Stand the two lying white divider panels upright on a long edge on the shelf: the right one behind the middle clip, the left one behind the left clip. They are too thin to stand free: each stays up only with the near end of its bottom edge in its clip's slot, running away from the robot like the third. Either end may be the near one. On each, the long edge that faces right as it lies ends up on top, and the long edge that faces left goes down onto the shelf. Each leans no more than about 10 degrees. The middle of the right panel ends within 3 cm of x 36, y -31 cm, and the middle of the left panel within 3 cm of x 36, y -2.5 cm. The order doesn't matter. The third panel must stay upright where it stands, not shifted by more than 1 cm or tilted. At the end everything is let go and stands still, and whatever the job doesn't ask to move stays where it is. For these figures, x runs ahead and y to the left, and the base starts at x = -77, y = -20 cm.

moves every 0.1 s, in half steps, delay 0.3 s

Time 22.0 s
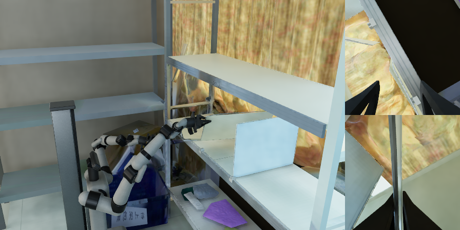C520 R551658657597500524481440578007e445715614 L482718702597522491484588546050e369743758

R498450506484494497494 L538484475487504500500
R502458505482496496494 L539478480484502497500
R502462513479494495494 L551484465484506498500
R502470511485494499494 L535486480487504500500
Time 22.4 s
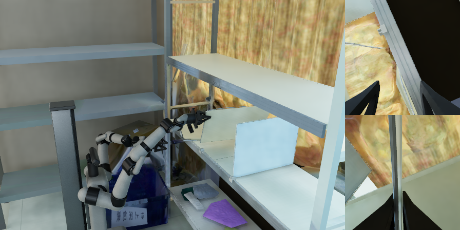C520 R551654662595502530475453585007e444705617 L490716697597518486488592537050e377733756

R501468515485494499494 L541484481485502499500
R502466513484494497494 L541482481485502499500
R500472530478492496494 L552484467483504500500
R495474538477490494494 L558476468480504497500e558434474
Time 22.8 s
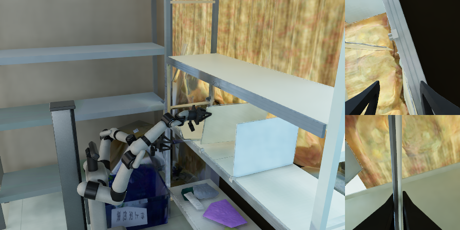C520 R552651665595506532472466589007e444696617 L498712692597513482492596528050e385724755

R495472526486492497494 L540486478487504500500e538436482
R497470514490496499494e507462498 L526488482494502500500
R497468516487496495494e506460500 L532468475487504493500
R495474526484494497494 L542480470484504497500
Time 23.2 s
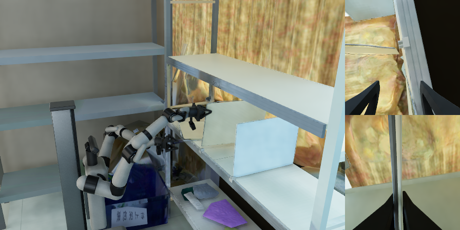C520 R553650672593510536467481592007e445688617 L508711687597510479494598517050e395716751

R494480536484492497494 L539490474485504501500e540448476
R491474531489494496494 L531488477489504500500e531446477
R493478519494496498494 L520482486
R495482515495496496494 L514478484494504498500
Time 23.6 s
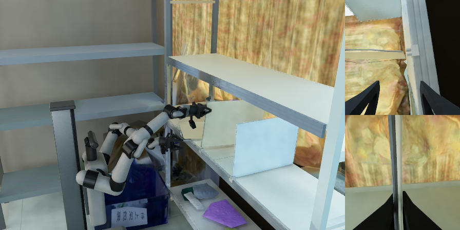C520 R553650676592514537464492593007e445682617 L515708683597505476497600509050e402709748

R496486518495496496494e509490499 L515488486494502500500
R498490512496498499494 L515494488494502498500
R500486506496498499494 L512498489494502500500
R499488508496498499494 L513494492494502500500e513480492
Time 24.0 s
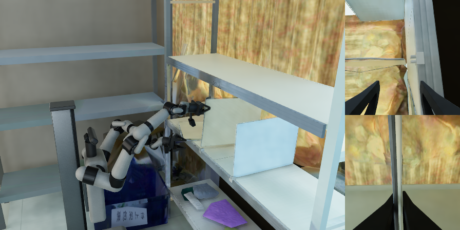C520 R552649682591515539461499592007e446677617 L519705680597503475498600505050e406703745

R499490510494498500494 L514494490e514478490
R495492513 L513494492496502499500
R495492507 L506490494
R497492503
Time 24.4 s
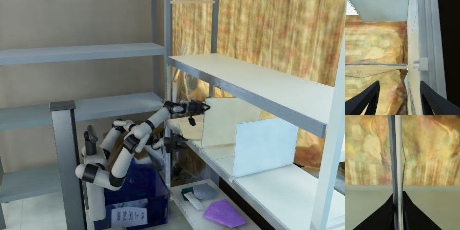C520 R552648684590516539460503591007e447675617 L522705679596501474499600502050e409702744

R500494500
R499494497
R499492496
R499490496
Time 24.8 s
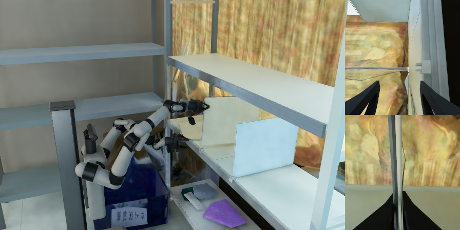C520 R551648686590517540459504591007e447673617 L523704678596500473500600500050e411700743

R499492497
R499492497
R499494497
R501496496
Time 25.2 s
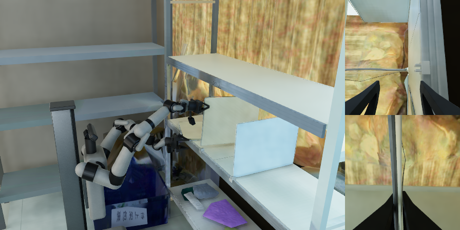C520 R551648686590517540459504591007e447674617 L523704678596500473500600500050e411701743

R501496498
R501496498
R501496498
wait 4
R500500500
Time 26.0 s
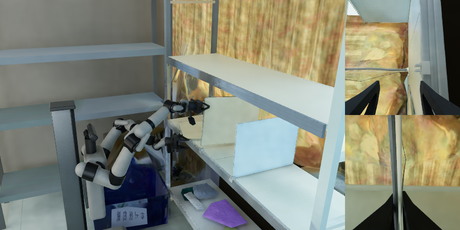C520 R551648685590516540459504591007e447674617 L523704678596500473500600500050e411701743

R503504499
R505508498
R507510498498500499494
R503512499
R496512501
R494512500
R496516501501500498494
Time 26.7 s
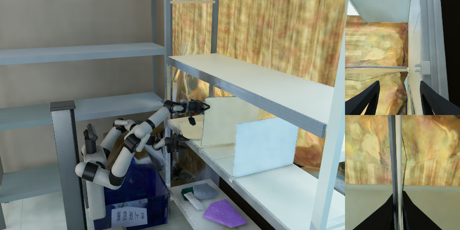C520 R552648685590516540459504591007e447674616 L523704678596500473500600500050e411701743

R497512501
R502508501
R502508501
R501508503
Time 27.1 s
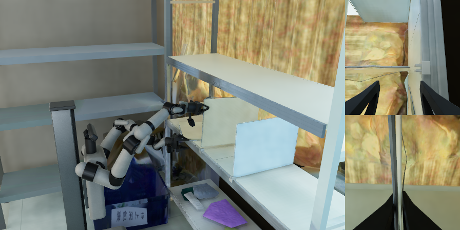C520 R550649684591514540459505591007e447674613 L523704678596500473500600500050e411701743

R501506503
R501504504
R501504504
R501504503
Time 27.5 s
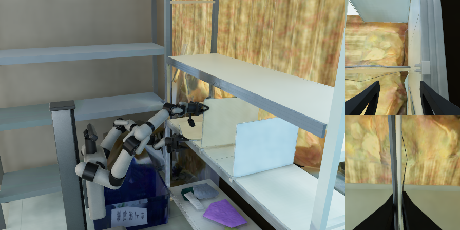C520 R550650684591514540459504591007e447675612 L523704678596500473500600500050e411701743

R501504503
R501504503
hold
R498506499
R494510498
R492514497500500500494
R493512495
R496508499500500500494
R497504503
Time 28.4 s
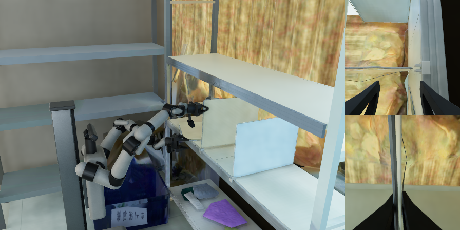C520 R550651684591513540459505591007e447675611 L523704678596500473500600500050e411701743

R496504505
R495504507
R497506503500498500494
R497510501
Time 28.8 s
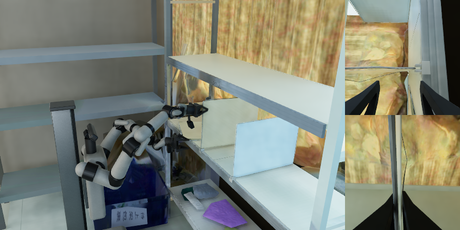C520 R549652684591513540459505591007e447675608 L523704678596500473500600500050e411701743

R498512499503498499494
R496512499
R497508501
hold
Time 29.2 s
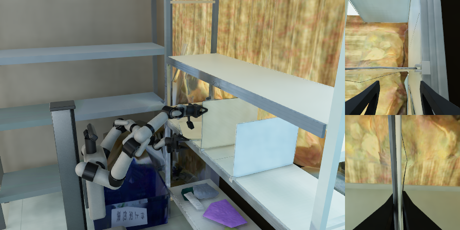C520 R549653684591512540459505591007e447676607 L523704678596500473500600500050e411701743

hold
hold
R497502501499500502514 L495500509509498499500
R497500501500500500512 L490502518518498498500
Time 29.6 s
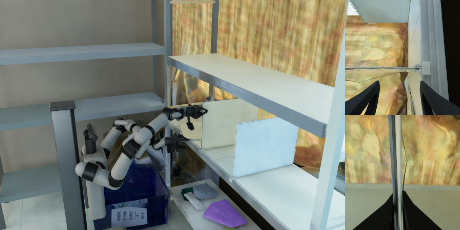C520 R549654684591511540459504591007e447677606 L523704678596500473500600500050e411700743

R497500501500500500538 L485502531532496494500
R497498497500500500529 L483496536539496492500
R488494492500500500516 L481492536541494491500
R481492489 L481490536539494491500
R467494484 L482492534539494491500e467478514
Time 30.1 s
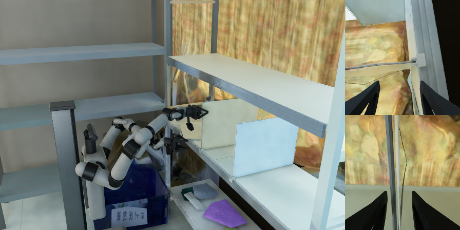C520 R548655684591512540459505591037e447677605 L521706681596502473502599514050e408698745

R458492481 L483494536539494491500e469482515
R444490472 L482496538539494492500
R439492463 L483494536539494492500
R461492471 L489484519524496492500
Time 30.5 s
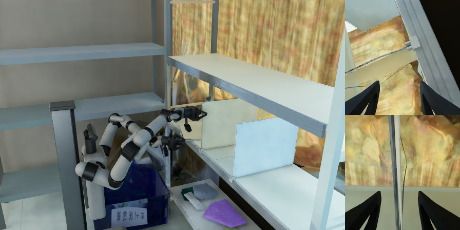C520 R544657683590513541458504591045e446678600 L517707687597504476507591541050e402692747

R473496474506500502500 L491486520524496493500
R467504473509500505500 L487496525534496493500e476484507
R470506477514496509500 L485494531539494491500e474484508
R484504479518496515500 L485492531538494490500
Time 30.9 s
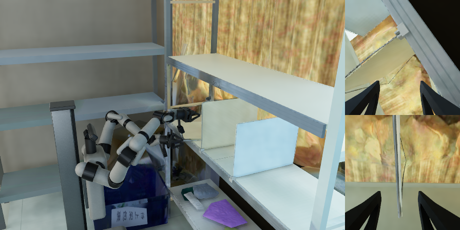C520 R534657678590513541458503591045e443681591 L515708692598504480509579560050e397688748

R493508485521496518500 L486494529539494492500
R489506490522494516500 L486488527539494491500
R489506490523494514500 L488484523540496489500e477478498
R489508488522494516500 L488488523538496488500e478484503
